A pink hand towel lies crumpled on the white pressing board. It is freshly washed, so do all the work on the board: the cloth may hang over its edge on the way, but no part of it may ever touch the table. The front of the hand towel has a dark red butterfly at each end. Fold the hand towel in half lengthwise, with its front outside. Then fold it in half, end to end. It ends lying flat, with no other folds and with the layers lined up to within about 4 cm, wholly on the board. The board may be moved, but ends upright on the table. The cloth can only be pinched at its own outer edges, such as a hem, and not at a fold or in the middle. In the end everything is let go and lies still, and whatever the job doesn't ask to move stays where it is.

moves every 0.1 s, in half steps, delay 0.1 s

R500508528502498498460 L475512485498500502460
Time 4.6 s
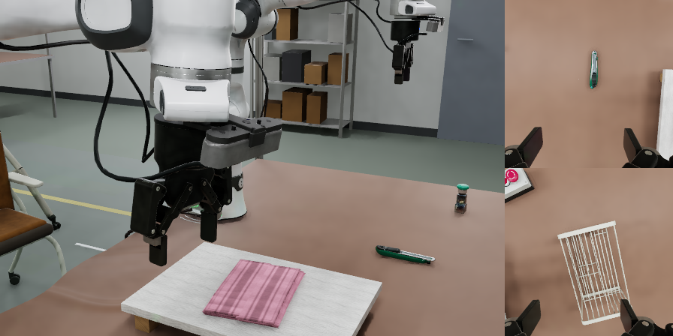C518 R477579405493600497444493418089e374522460 L599565638501600494456495410088e494523695

R499516556506498496460 L452522469496500502460
R497524594508498494460 L421536449494500502460
R496528608508496492462 L407542445492500504463
R498532616510496493472 L401548440492500506473
R498534614510496493482 L407548441492498504483
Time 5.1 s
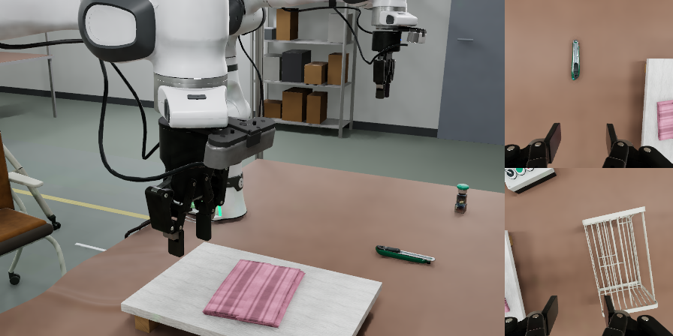C518 R477585429498600504446502416046e366521464 L579574626497599489456489411044e483521698

R496532610510496493491 L405546439492498504494
R496532612511498491500 L403546441492500504500
R496530614511498491500 L403546441492500504500
R498532612510496493500 L405546441492498504500
R498532612508496492500 L405546441492498504500
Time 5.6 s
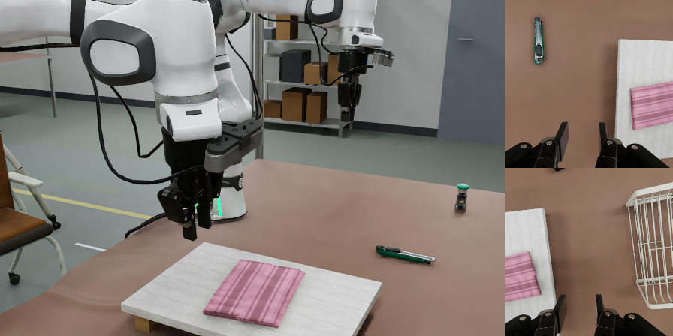C518 R476594459504599514450514414037e356520469 L553586609493598482457481412037e470520702

R500532612509496490500 L405544441490500503500
R496530612511496491500 L405544439490500503500
R496530612510498493500 L405544441492498504500
R500532610510498493500 L405546441492498504500
R500532612511496491500 L405546439492500506500
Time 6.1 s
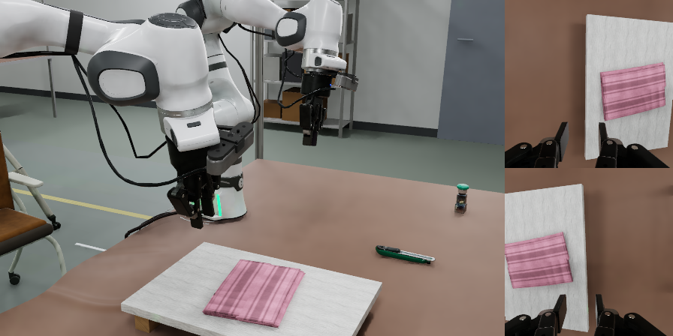C518 R476602490510597523455525414037e350520471 L527598593489596475458473413037e462521704

R498530608511496491500 L407544441492500506500
R496528604508498492500 L411540443492498504500
R498520580506498494500 L434530456494498502500
R501514556504498494500 L456524469496500502500
R503506520 L485508487
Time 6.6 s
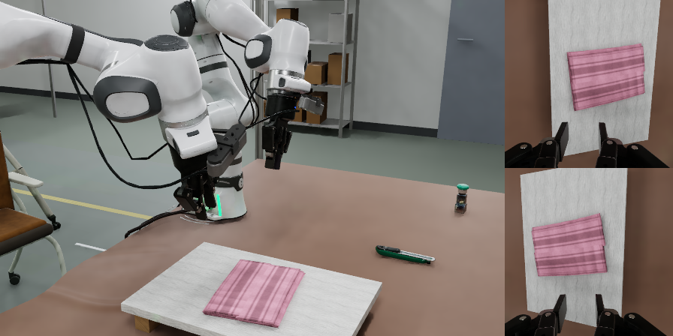C518 R476608513515594530460534415037e350520473 L507607581486594470459467415037e460521705

R502502506 L496502494
hold
hold
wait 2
R524522497496498504500 L513496527492500504524
R546546495492496506500 L523492553486500507524
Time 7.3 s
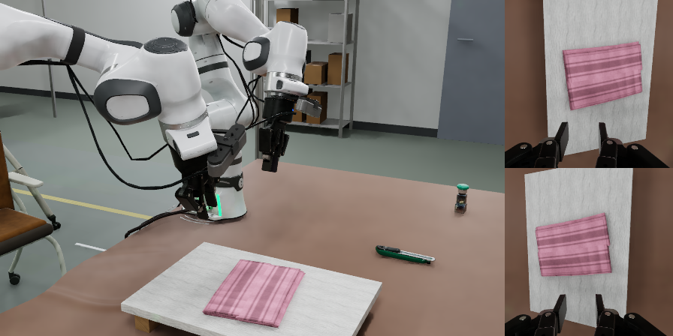C518 R476609514515594530460534415037e352520473 L507607581485594469459465415039e460521705

R575580492486492507500 L535490588477500511521
R585594491482490507500 L533488596475500513511
R579602492480488507500 L528492578479500511500
R573604492480488507500 L517494553486502507500
R554606493478488507500 L503498516494502502500
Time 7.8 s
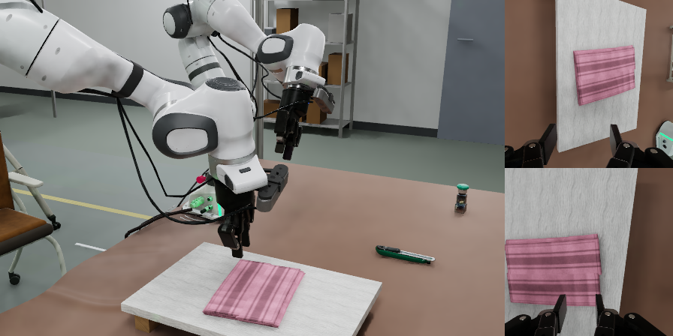C518 R495635511506599516467516407037e382525475 L516604602477585452464447424062e451524718

R542608496476488507500 L500500506
R524584499480490505500 L496502498
R514560499486492503500
R504520494494496500500
hold
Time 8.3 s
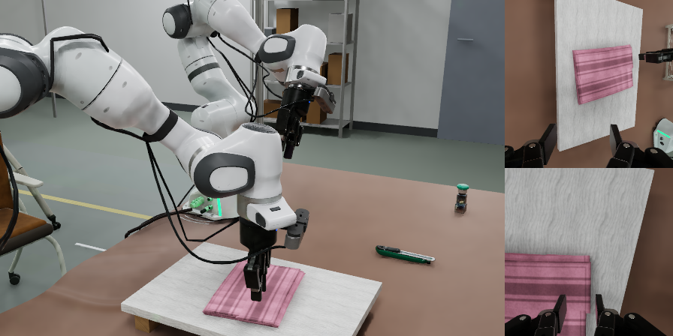C518 R501655511500600501475501403037e399533476 L516604602477584451464446424062e451525720

R500496500
hold
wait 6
R500516498
R500534498498500502500
R502548498
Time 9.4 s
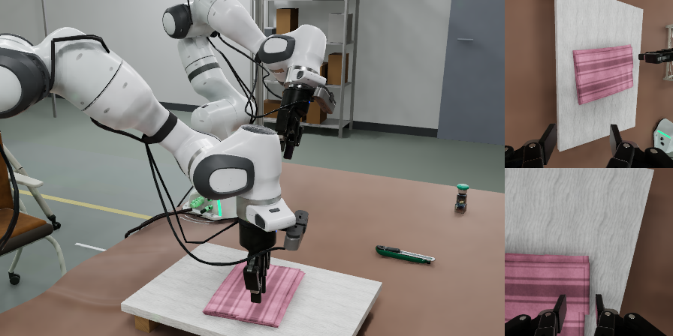C518 R500658510500600501475501403037e400533477 L516604602477584451464446424062e451525720

R504548500
R504532500
R502520500
R502510502
R502508500
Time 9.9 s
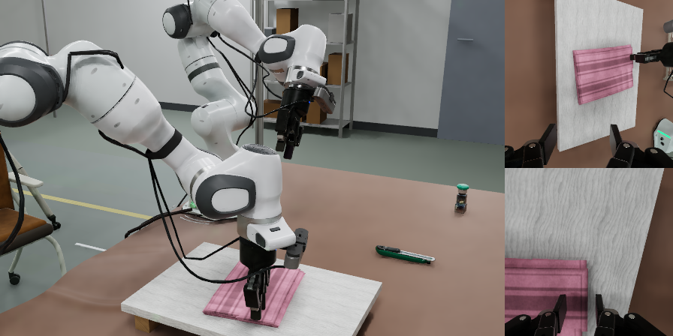C518 R501665510500600500475500403037e404536477 L516604602477584451464446424062e451525720

R502506500498502500463
R502504500498502500463
R504502502500500500466
R504502500500500500477
R502502500500500500486
